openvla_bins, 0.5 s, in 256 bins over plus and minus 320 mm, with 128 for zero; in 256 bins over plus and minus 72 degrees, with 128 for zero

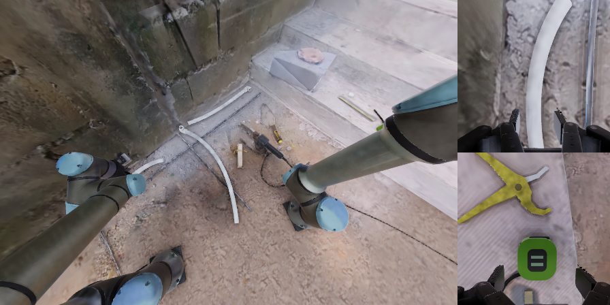R 812 -148 583, -1 40 92, -82 52 -23, 84. L -538 114 701, -14 25 96, 71 70 -8, 45. Camera 753, 0 -39 -92

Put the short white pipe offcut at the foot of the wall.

128 128 128 128 128 128 247 129 126 120 128 128 128 131
